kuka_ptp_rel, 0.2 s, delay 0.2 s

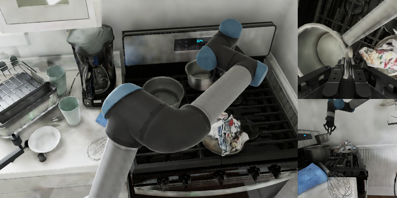R joints -208 -59 68 -105 -82 23, 723 -201 238, 16 6 -99, -76 -63 -16, 9. Camera -186 -107 1103, 64 13 -76, 20 -98 0

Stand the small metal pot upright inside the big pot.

PTP_REL {A1 1.41, A2 -1.80, A3 2.59, A4 -1.02, A5 0.40, A6 -2.64}
GRIP(0.2)
